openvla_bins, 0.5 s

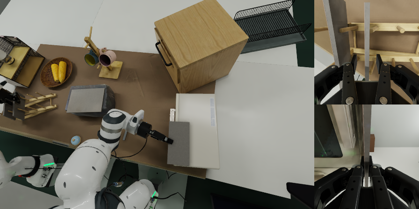R 61 174 692, 90 35 -28, -16 -33 -93, 9. L -952 -13 981, -11 41 90, 95 -24 22, 42. Camera 921, -15 -34 -93

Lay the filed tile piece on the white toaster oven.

126 128 130 128 128 129 99 129 128 128 128 128 128 0
